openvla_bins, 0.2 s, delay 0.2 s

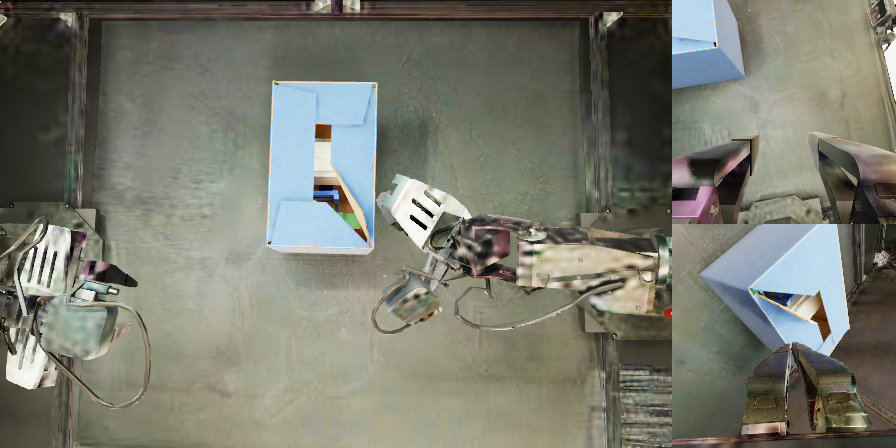R 63 -27 655, -54 -25 80, -67 -44 -59, 0. L -238 90 586, 48 17 86, -18 98 -9, 39. Camera 848, -1 -10 -99

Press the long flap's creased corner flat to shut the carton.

128 128 128 128 128 128 0 128 128 128 128 128 128 193
